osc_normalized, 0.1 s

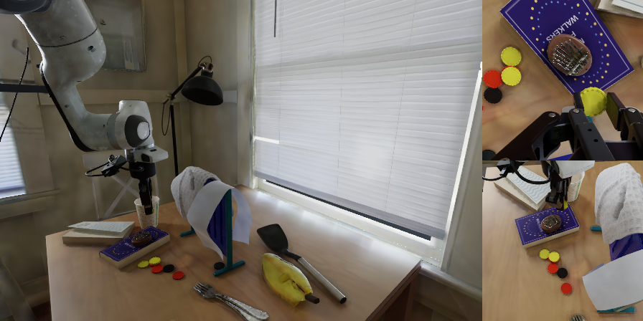R 526 255 129, 4 0 -100, 48 88 2, 30. Camera 192 -506 481, 69 69 -24, 71 -71 -1

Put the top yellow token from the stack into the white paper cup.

[0.036, 0.079, 0.027, -0.005, 0.002, -0.012, 0.99]
